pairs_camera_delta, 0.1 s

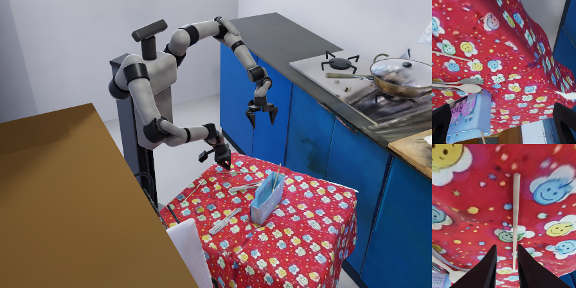R 55 104 2038, 35 78 52, 3 -56 83, 19. L 218 -90 2070, 13 96 24, 93 -20 30, 89. Camera 1278, 0 -83 -56

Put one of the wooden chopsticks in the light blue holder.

R: position x=+0 y=+7 z=+17 rotation rx=+0.1 ry=-2.1 rz=-1.5 grip=+1 | L: position x=+0 y=+0 z=+0 grip=-1
